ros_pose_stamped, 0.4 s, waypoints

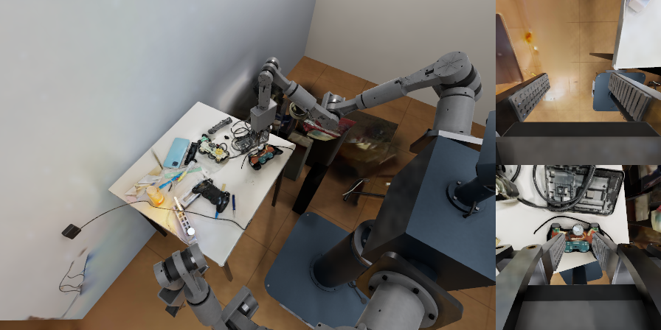R 507 -172 103, -2 0 -100, -31 -95 0, 40. L 380 440 132, 0 1 -100, 0 -100 -1, 81. Camera 204 408 989, 28 -43 -86, -84 -55 0
right_pose: {position: {x: 0.5066, y: -0.1717, z: 0.1033}, orientation: {x: -0.987, y: 0.159, z: 0.010, w: 0.001}}
right_gripper: {position: 0.0402}
left_pose: {position: {x: 0.3805, y: 0.4395, z: 0.1319}, orientation: {x: -1.000, y: 0.001, z: -0.001, w: 0.003}}
left_gripper: {position: 0.0806}

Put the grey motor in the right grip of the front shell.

right_pose: {position: {x: 0.5120, y: -0.1735, z: 0.0464}, orientation: {x: -0.987, y: 0.160, z: 0.006, w: 0.000}}
right_gripper: {position: 0.0425}
left_pose: {position: {x: 0.3824, y: 0.4384, z: 0.1329}, orientation: {x: -1.000, y: 0.001, z: -0.002, w: 0.003}}
